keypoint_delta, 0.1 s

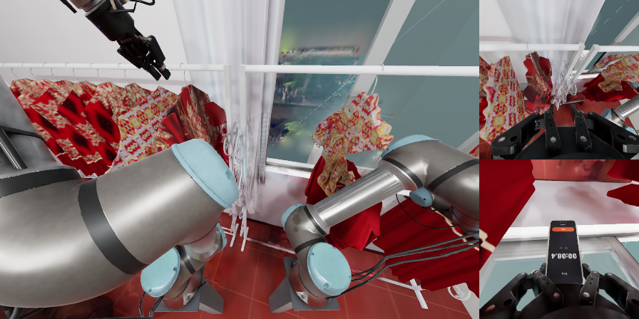R 939 690 604, 13 64 76, -96 -10 24, 80. L -244 88 506, 30 87 40, 90 -11 -42, 39. Camera 1851, -2 66 75, 100 3 0

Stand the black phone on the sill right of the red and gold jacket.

R498542592476500498556516483 L500500500504499498496501502
